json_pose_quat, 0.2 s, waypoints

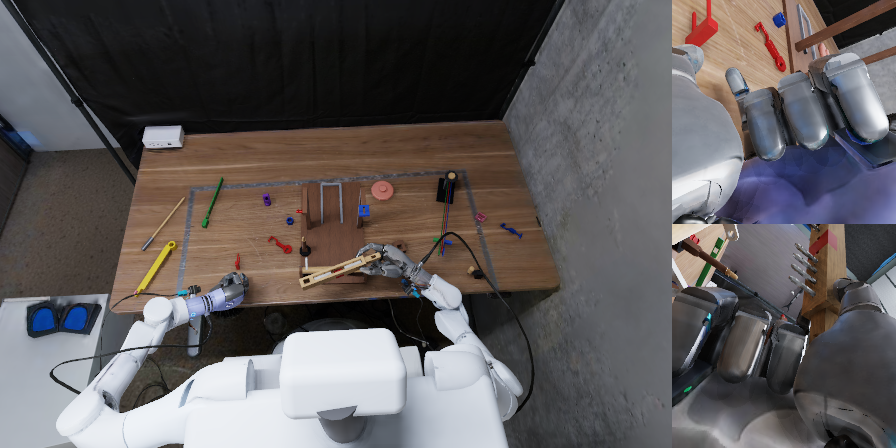R 370 -81 185, -28 96 2, -96 -28 1, 26, tips -60 -149 236, -58 -184 236, -27 -148 136, -6 -149 133, 15 -156 127. L 409 314 38, 93 -2 -36, -2 -100 1, 23, tips -53 155 228, -52 186 228, -23 156 128, -4 159 124, 14 165 116. Camera -113 17 1304, 48 -2 -87, -4 -100 0
{"right": {"position": [0.370, -0.081, 0.185], "rotation": [0.425, -0.560, 0.422, 0.572], "gripper": 0.026, "thumb": [-0.060, -0.149, 0.236], "index": [-0.058, -0.184, 0.236], "middle": [-0.027, -0.148, 0.136], "ring": [-0.006, -0.149, 0.133], "little": [0.015, -0.156, 0.127]}, "left": {"position": [0.409, 0.314, 0.038], "rotation": [0.011, 0.825, -0.003, 0.565], "gripper": 0.023, "thumb": [-0.053, 0.155, 0.228], "index": [-0.052, 0.186, 0.228], "middle": [-0.023, 0.156, 0.128], "ring": [-0.004, 0.159, 0.124], "little": [0.014, 0.165, 0.116]}}

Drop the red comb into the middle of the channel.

{"right": {"rotation": [0.426, -0.560, 0.422, 0.572], "gripper": 0.000, "thumb": [-0.060, -0.148, 0.236]}, "left": {"position": [0.411, 0.315, 0.034], "rotation": [0.003, 0.827, -0.013, 0.562], "gripper": 0.026}}
